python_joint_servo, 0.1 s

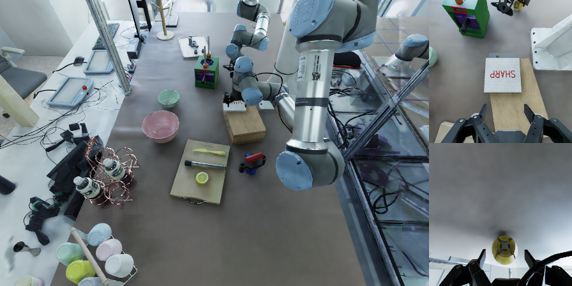R joints 18 -59 104 -138 111 4, 207 -291 45, -35 -61 -71, 87 -50 0, 87. L joints -29 -93 -128 -105 -113 15, 289 259 164, 0 -22 -97, -100 -3 0, 88. Camera 397 1114 1000, 1 -59 -81, -100 -2 1
right.servo_j([0.310, -1.030, 1.812, -2.403, 1.934, 0.069])
right.gripper.move(0.087)
left.servo_j([-0.501, -1.617, -2.239, -1.834, -1.969, 0.254])
left.gripper.move(0.088)

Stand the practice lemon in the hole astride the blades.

right.servo_j([0.300, -1.058, 1.811, -2.371, 1.935, 0.079])
right.gripper.move(0.088)
